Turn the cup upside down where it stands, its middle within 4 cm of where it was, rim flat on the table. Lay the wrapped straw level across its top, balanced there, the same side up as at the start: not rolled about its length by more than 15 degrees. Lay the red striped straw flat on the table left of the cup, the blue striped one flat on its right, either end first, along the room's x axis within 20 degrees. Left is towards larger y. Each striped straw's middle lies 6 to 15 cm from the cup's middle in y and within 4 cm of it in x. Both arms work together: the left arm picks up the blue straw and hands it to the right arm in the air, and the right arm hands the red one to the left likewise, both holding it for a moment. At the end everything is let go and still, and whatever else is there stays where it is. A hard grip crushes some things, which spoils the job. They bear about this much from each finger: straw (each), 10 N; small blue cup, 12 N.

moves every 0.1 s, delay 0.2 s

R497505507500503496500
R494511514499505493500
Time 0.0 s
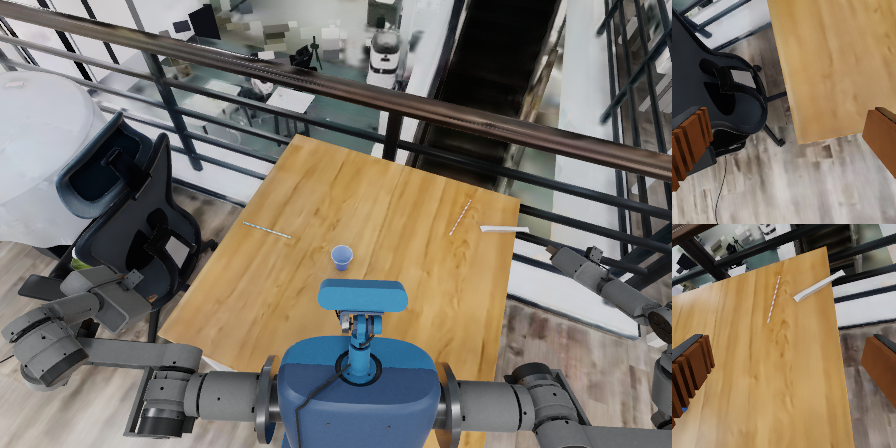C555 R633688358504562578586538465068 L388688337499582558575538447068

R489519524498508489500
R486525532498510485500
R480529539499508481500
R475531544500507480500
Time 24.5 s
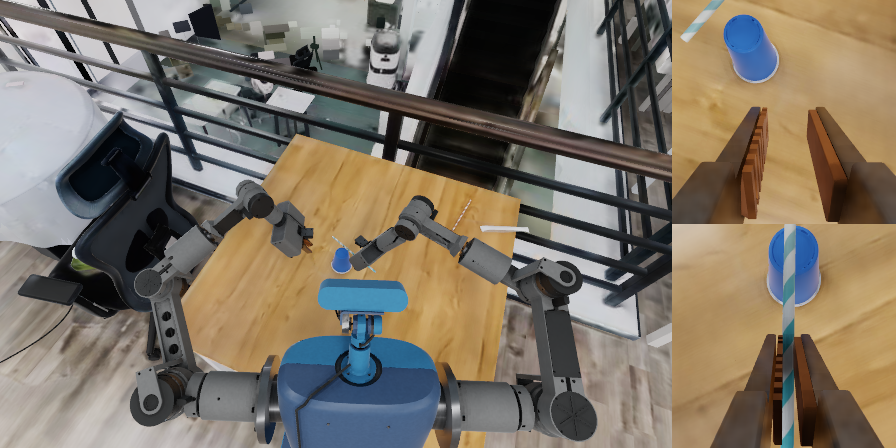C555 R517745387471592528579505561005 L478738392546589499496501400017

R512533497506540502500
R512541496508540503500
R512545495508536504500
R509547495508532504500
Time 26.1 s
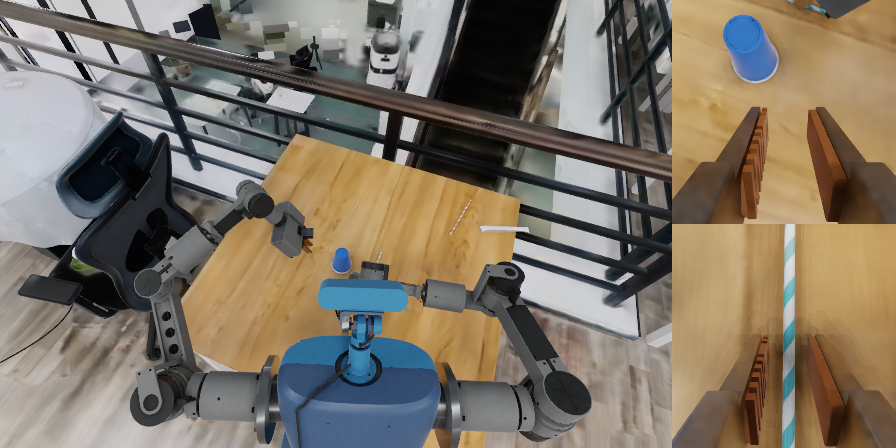C555 R526781384510584554592512463017 L478738392546589499496501400017

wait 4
R499491497
R499482495
R508478504500501499500
R517477514
R529487530500503499500
R538498542499504499500
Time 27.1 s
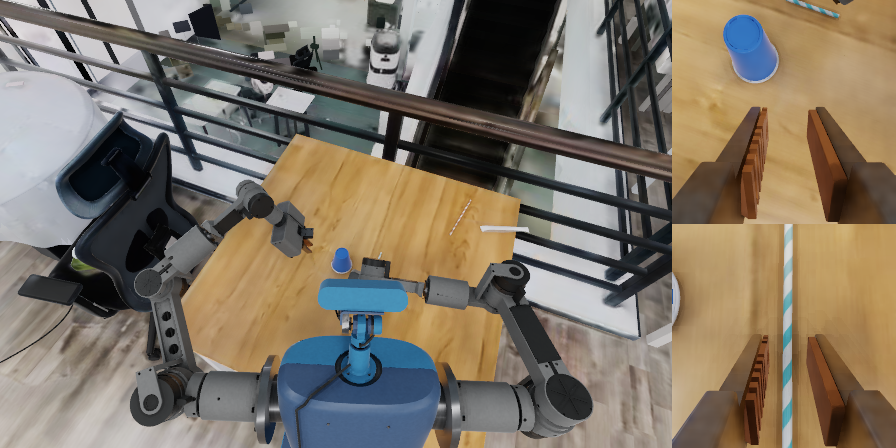C555 R528774385511584554592512463017 L478738392546589499496501400017

R544502546499504499500
R545502544500504499500
R546501543501504498500
R547501542501504498500
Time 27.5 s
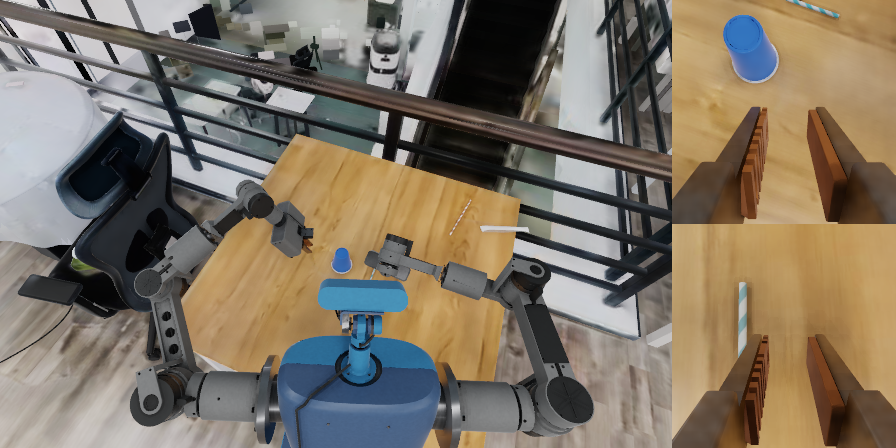C555 R544772401515584553591510459017 L478738392546589499496501400017

R548501540501504498500
R549501539500504498500
R550501537501504498500
R551501536501504498500
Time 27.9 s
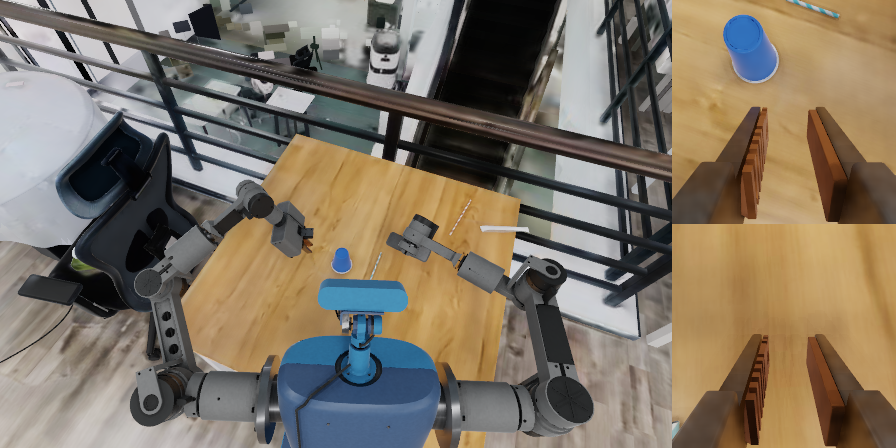C555 R564772418520583553589507454017 L478738392546589499496501400017

R553501535501504497500
R553500533501505497500
R553500531501504497500
R553499529502504496500
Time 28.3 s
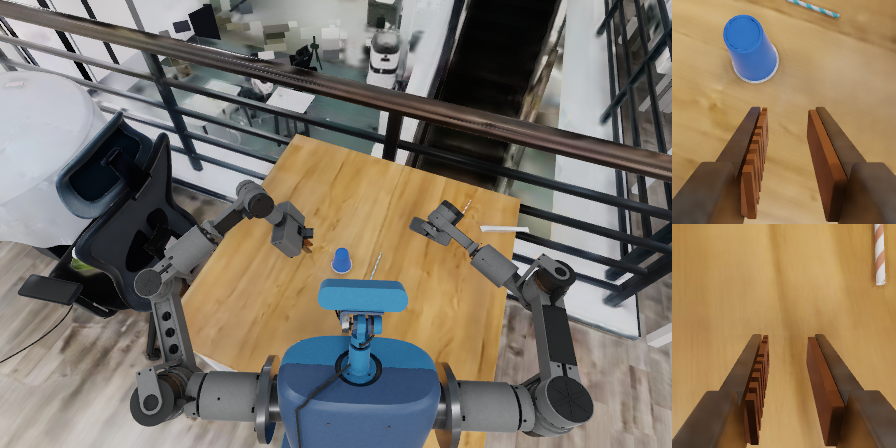C555 R587773433526581552586504450017 L478738392546589499496501400017

R546500524501504497500
R539502520501503497500
R522506512
R510511505
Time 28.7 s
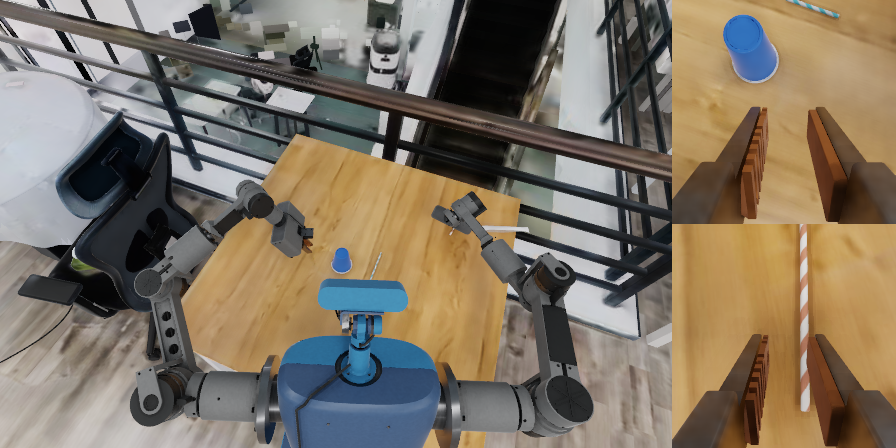C555 R609773444534579552583501445017 L478738392546589499496501400017

R503507501
R501502500
hold
hold
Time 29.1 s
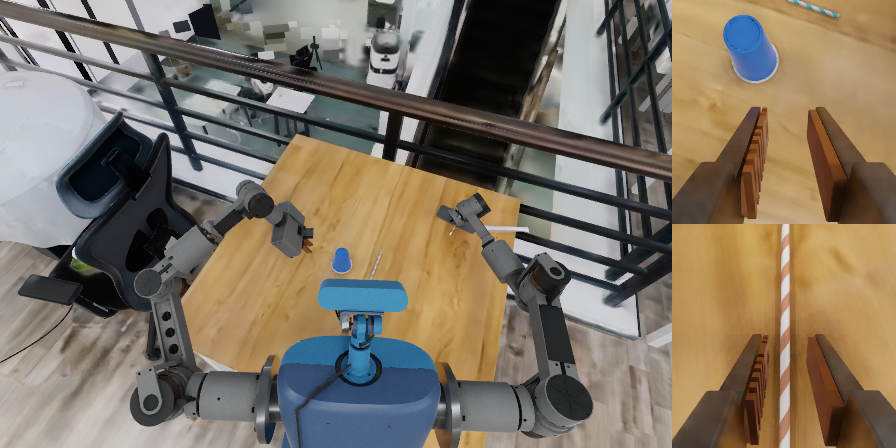C555 R613775446535578552583500444017 L478738392546589499496501400017

hold
R502505504
R503509507
R501511505
R500511502
R500508500
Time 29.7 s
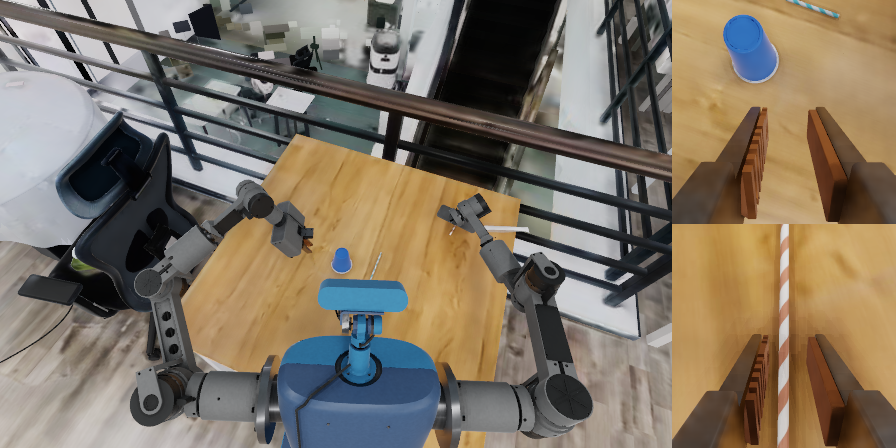C555 R614778448535578552583500444017 L478738392546589499496501400017

R499506500
R500504500
R500502500
hold
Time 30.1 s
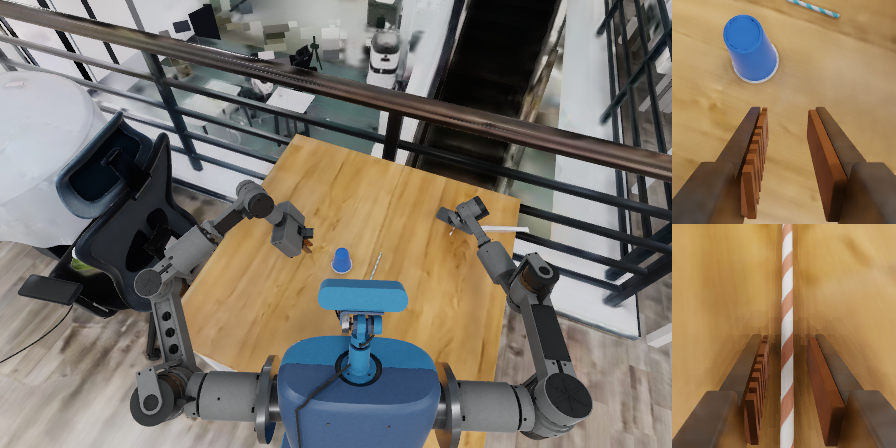C555 R614781448535578552583500444017 L478738392546589499496501400017

hold
R500500500500501500488
R500500500500501500488
hold
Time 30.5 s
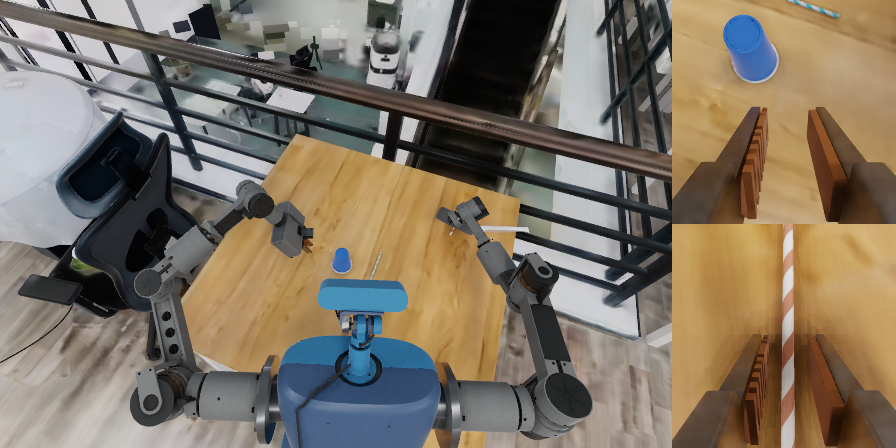C555 R614781448535578552583500444012 L478738392546589499496501400017

hold
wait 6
R498491497 L505501506502500499500
R496483494 L510502511503500499500
R485477490497492499500 L517504518504500498500
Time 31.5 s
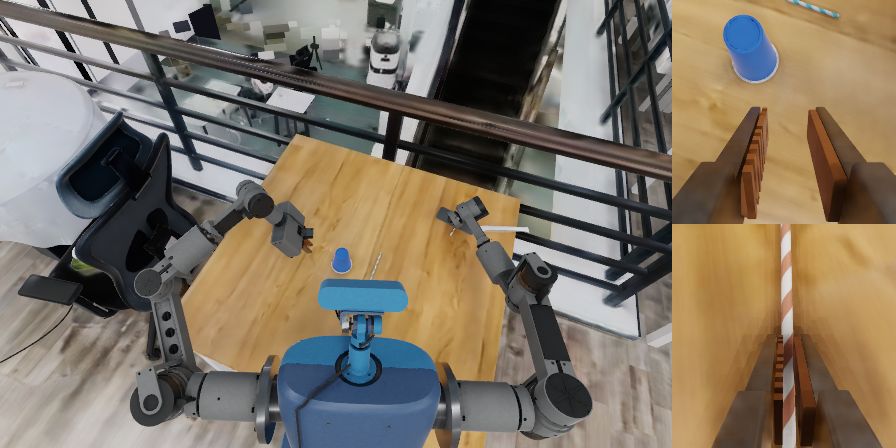C555 R614781448535578552583500444004 L478738392546589499496501400017

R474474486493484499500 L522506523506500497500
R460478482490474499500 L527508528508500497500
R448482480488466499500 L530509531509501497500
R444483479490464499500 L527508527507501497500
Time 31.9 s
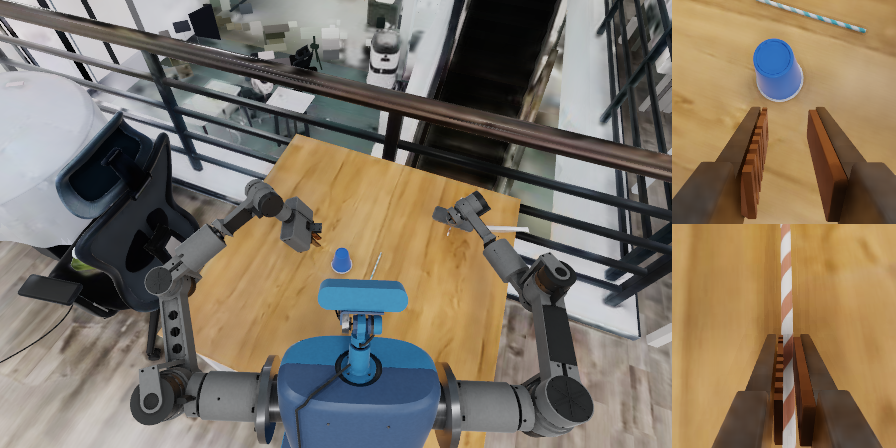C555 R604772443526582551592495461004 L486739400549587506496509400017

R443483479492463500500 L523506522506500497500
R444483479494462501500 L517505516505500498500
R444483479496463501500 L512504511504500499500
R443483479499463502500 L506502505
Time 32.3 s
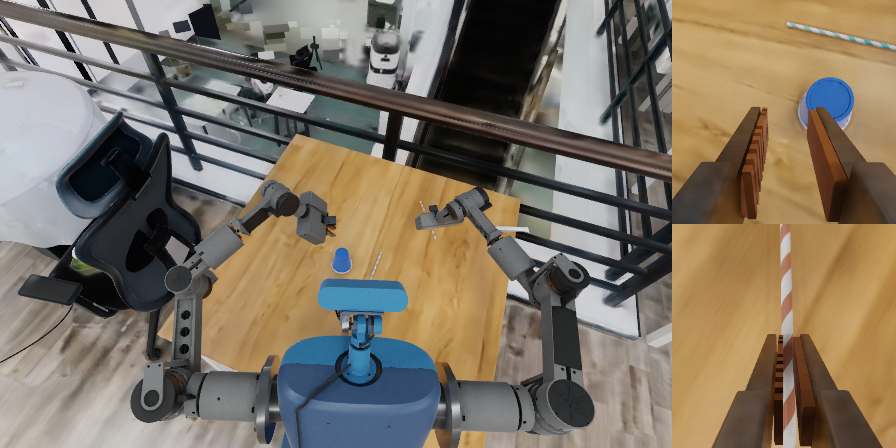C555 R580765434500589546598491518004 L497742411553583514496519402017

R442483479501462503500
R443483479503462504500
R443483478505462505500
R443483478507464506500
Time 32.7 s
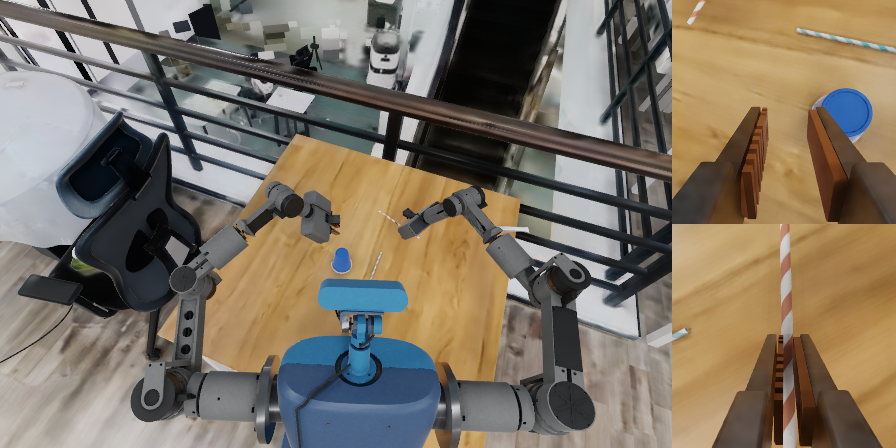C555 R555759425473589537572493569004 L499743412554582517496522403017

R443483479509465507500
R451486482509470506500
R459488484508475506500
R471491489506483505500
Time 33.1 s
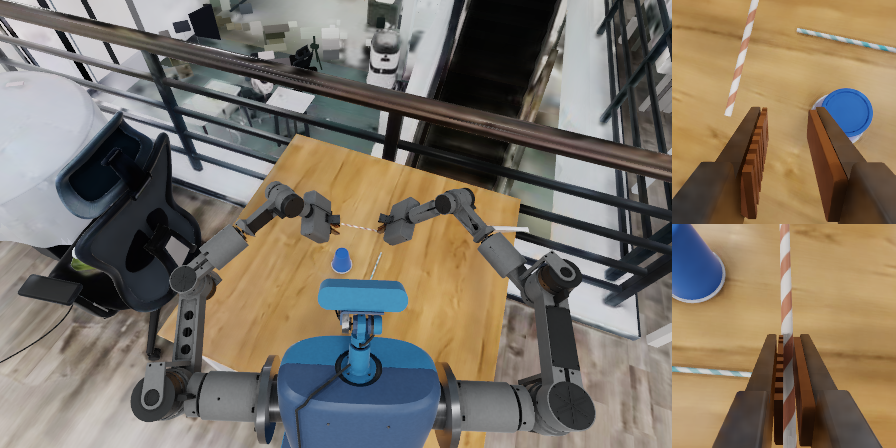C555 R532751417448582526526486596004 L499743412554582517496522403017

R480494493504489503500
R490497497502495501500
R497500499
R500500500
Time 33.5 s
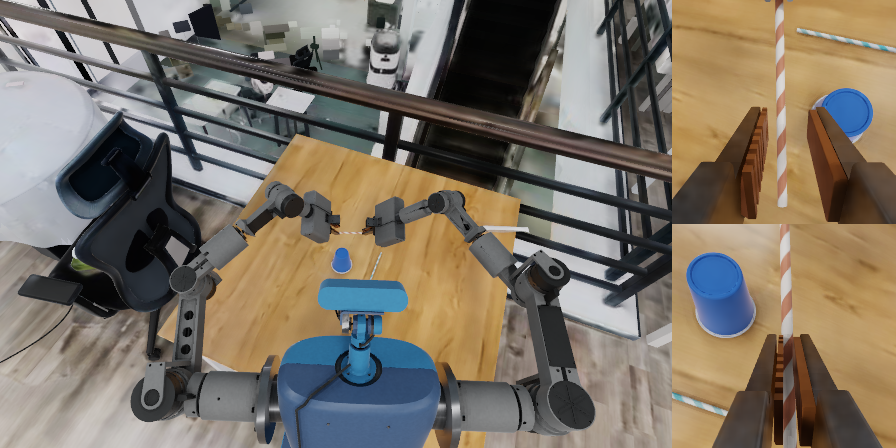C555 R521748413439577519504478598004 L499743412554582517496522403017

hold
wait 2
L503506501
L506511502500498499500
L507513503
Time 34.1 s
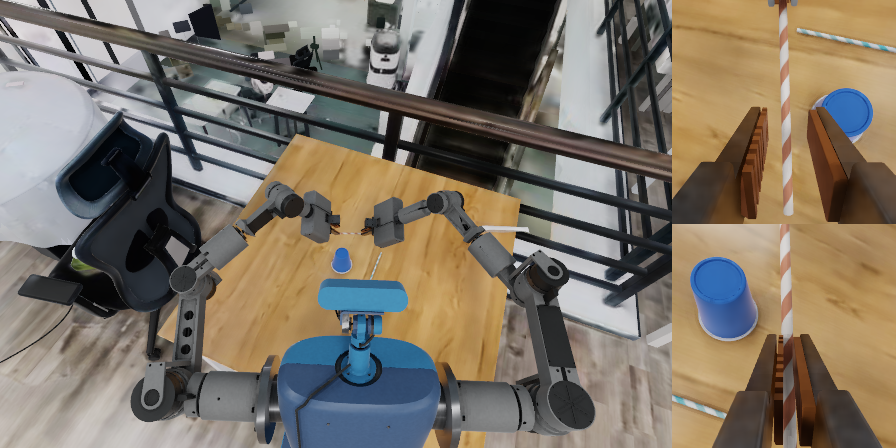C555 R520748413439577519503478598004 L499743413554582517496522403017

L506513504500499499500
L506511503
L505508502
L503504501500500500488
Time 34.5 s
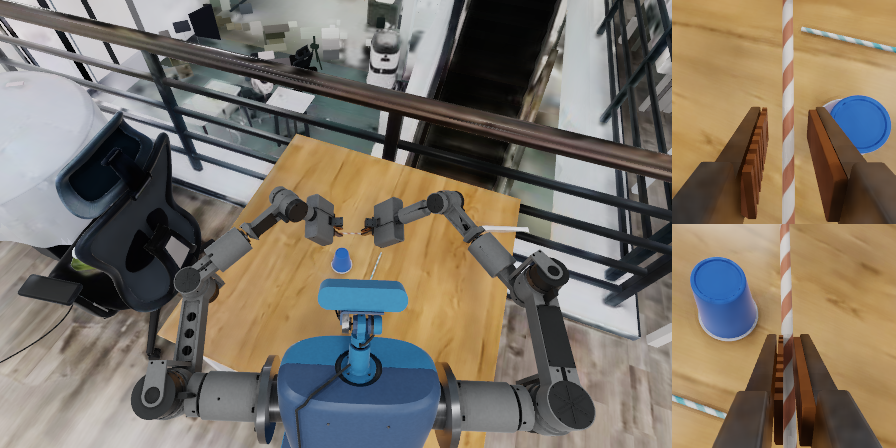C555 R520748413439577519503478598004 L502748414555582518499522402017

L501501500500500500488
hold
hold
hold
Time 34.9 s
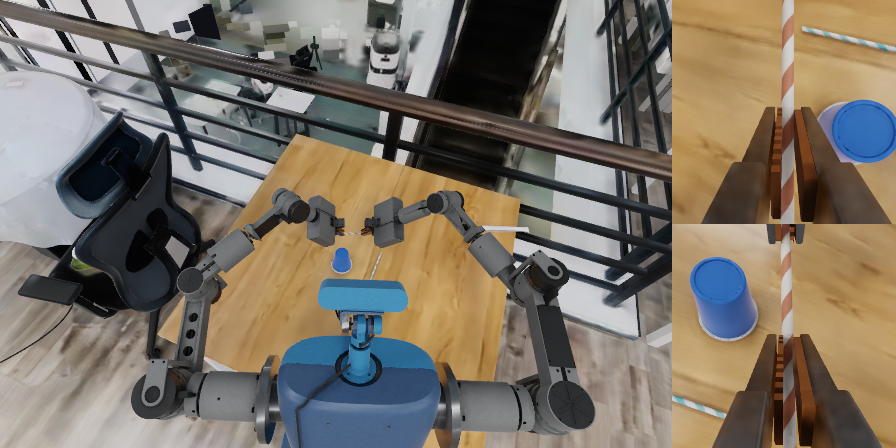C555 R520748413439577519503478598004 L503750414555582518499522402005

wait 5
R500500500500499500514
R500500500500499500513
hold
hold
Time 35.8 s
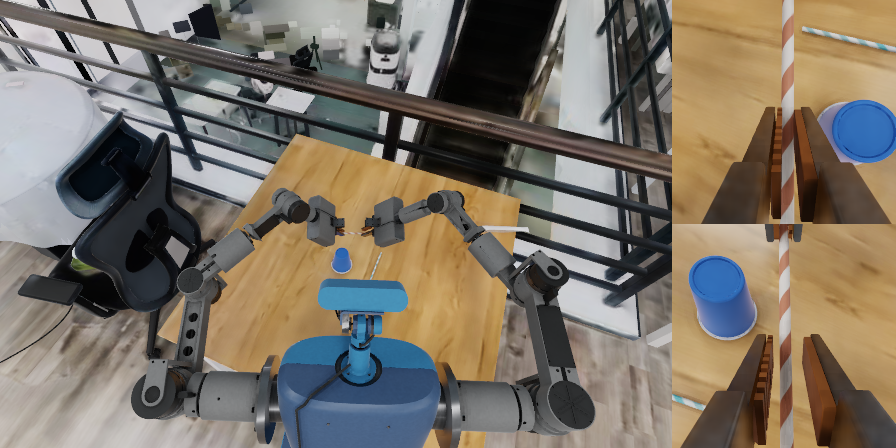C555 R520748413439577519503478598015 L503750414555582518499522402005

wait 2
R503492499
R506484498
R518479500
R529477501
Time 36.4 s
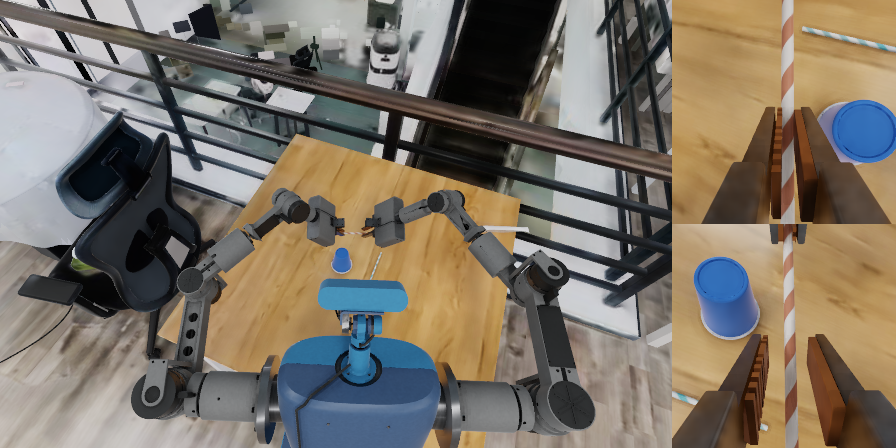C555 R521746413439577518503479598018 L503750414555582518499522402005

R545484505499505500500 L494505498498493501500
R555492508499509499500 L488509496496486501500
R560504510498515498500 L479515493494476501500
R560511510497519498500 L472520490493468501500
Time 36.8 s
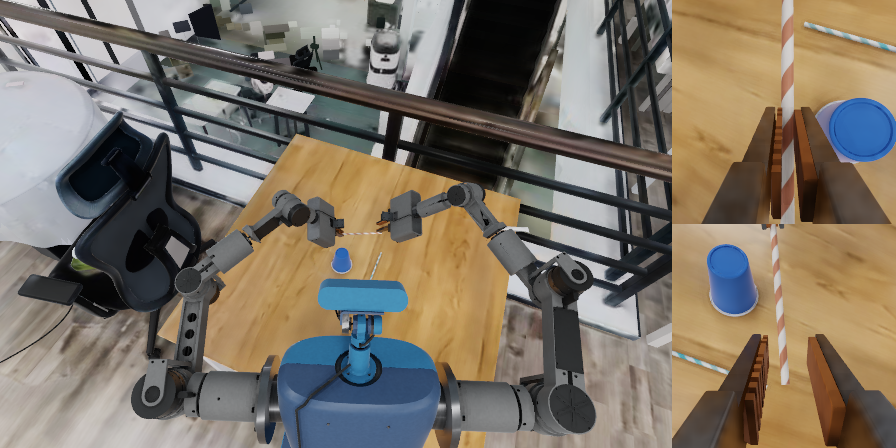C555 R535739413439577520507480598018 L502751413553583520506520402005

R560514510497520499517 L467523488494463500500
R560514510497520499517 L464525487494459498500
R560515510498520499505 L462527486496457496500
R560515509499520500500 L462528486499457495500
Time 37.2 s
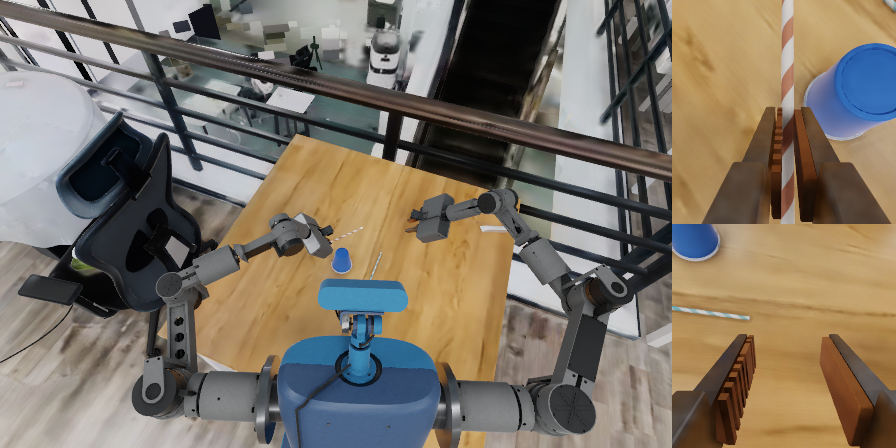C555 R560742416448579532533484593032 L490760409539585535555509417005

R560515509499521501500 L472531490500470497500
R560514509499521501500 L482534493500482498500
R559514509500520501500 L492530496500491499500
R559515509500520502500 L498524498
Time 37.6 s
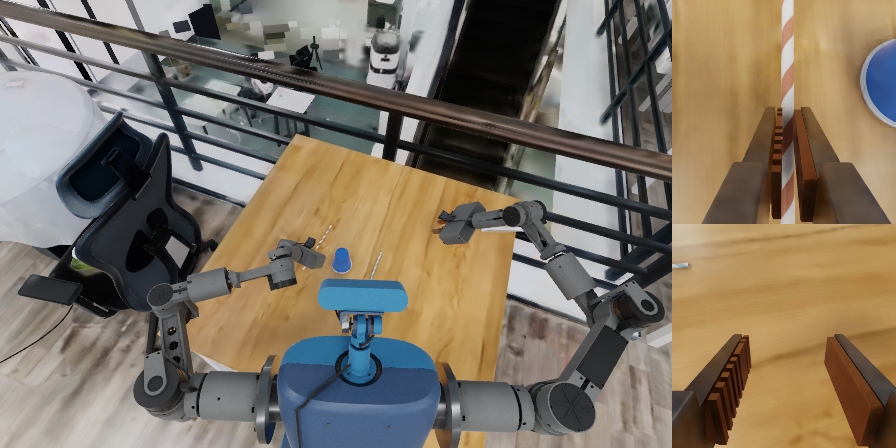C555 R585748420460580545560486579034 L477772405522585549590502457005

R560515509501520502500 L500515500
R560515509501520503500 L500508500
R559515509501520504500 L500503500500500500513
R559515509502520504500 L500501500500500500513
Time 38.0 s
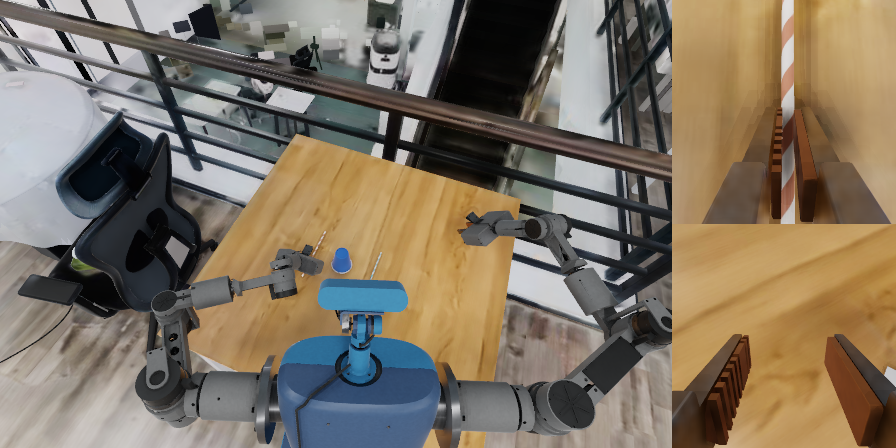C555 R609754423472578556581488557034 L475781404519585550593502462005

R559515508503520504500 L500500500500500500505
R559515508503520504500
R559515508504519504500
R557514508504519505500
